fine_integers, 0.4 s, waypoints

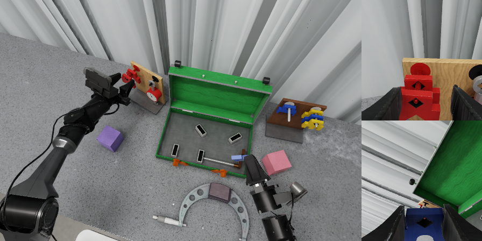R 381 -111 227, 84 53 8, 29 -33 -90, 36. L 553 329 177, 94 -23 -24, -24 -97 -1, 51. Camera 156 12 807, 43 13 -89, 29 -96 0
38076,-11080,22678,-15436,4429,-11653,3557,55277,32916,17661,23470,-2906,18445,5055

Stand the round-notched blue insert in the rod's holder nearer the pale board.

37215,-10392,23279,-14314,4991,-10954,1961,49558,29147,18999,21962,1688,17580,5182
